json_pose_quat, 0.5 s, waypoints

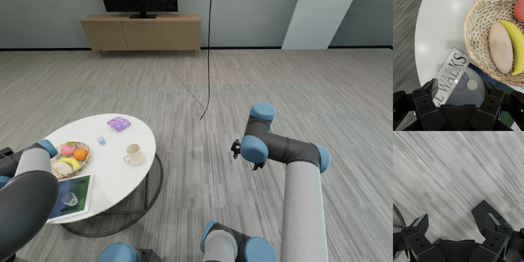R 323 -248 252, -1 -1 -100, -67 -74 1, 85. L 321 762 153, 17 17 -97, 71 -71 0, 63. Camera -90 -20 881, 70 -2 -72, -3 -100 0
{"right": {"position": [0.323, -0.248, 0.252], "rotation": [0.005, 0.933, -0.361, -0.003], "gripper": 0.085}, "left": {"position": [0.321, 0.762, 0.153], "rotation": [0.045, -0.917, -0.381, -0.112], "gripper": 0.063}}

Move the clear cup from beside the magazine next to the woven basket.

{"left": {"position": [0.505, 0.851, 0.163], "rotation": [0.039, -0.938, -0.325, -0.114], "gripper": 0.023}}
